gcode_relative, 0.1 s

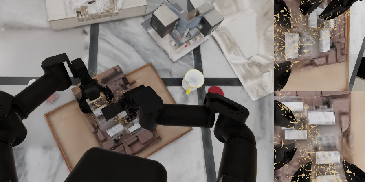R 342 -19 76, -4 14 -99, 88 48 3, 38. L 356 95 71, -51 -28 -81, -48 88 -1, 82. Camera 146 -4 1020, 30 -7 -95, -2 -100 7

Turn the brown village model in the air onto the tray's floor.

T1 G91 G1 X0.3 Y0.1 Z-2.5 A0.0 B0.0 C0.0 S38.6
T2 G91 G1 X-0.8 Y-0.4 Z-2.1 A0.0 B0.0 C0.0 S82.3
